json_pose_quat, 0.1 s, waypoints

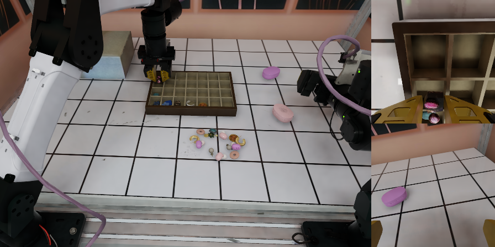R 362 -337 101, 97 -11 -22, -13 -98 -11, 93. L 436 105 48, 0 0 -100, 1 -100 0, 15. Camera -151 4 468, 69 3 -72, 3 -100 -1
{"right": {"position": [0.362, -0.337, 0.101], "rotation": [0.001, -0.778, 0.087, -0.622], "gripper": 0.093}, "left": {"position": [0.436, 0.105, 0.048], "rotation": [0.001, -1.000, -0.004, 0.001], "gripper": 0.015}}

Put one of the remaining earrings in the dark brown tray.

{"right": {"rotation": [0.001, -0.777, 0.087, -0.623]}, "left": {"position": [0.439, 0.108, 0.054], "rotation": [-0.001, -1.000, -0.003, -0.005], "gripper": 0.013}}
